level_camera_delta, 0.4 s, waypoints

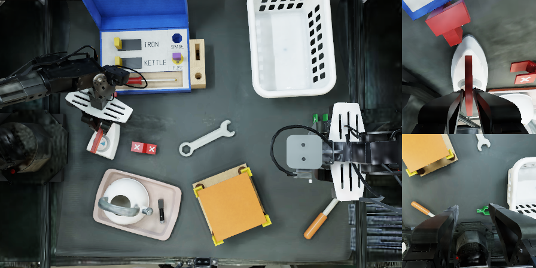R 204 578 -6, -24 97 1, -1 -1 100, 44. L -263 794 42, -18 86 -47, 93 0 -36, 10. Camera 857, -1 100 4, 100 1 0

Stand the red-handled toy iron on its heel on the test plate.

R500500500500500500501 L501487501500500499490
